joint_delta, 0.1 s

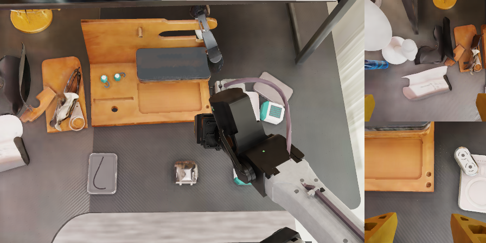R joints 27 68 38 -26 12 20, 277 -171 103, 58 7 -81, 7 -100 -3, 49. L joints 14 76 97 -84 7 11, 271 324 314, 47 0 -88, 3 -100 1, 94. Camera 2 -4 870, 33 -12 -94, -3 -99 11

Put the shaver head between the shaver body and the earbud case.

R285546474658260145499
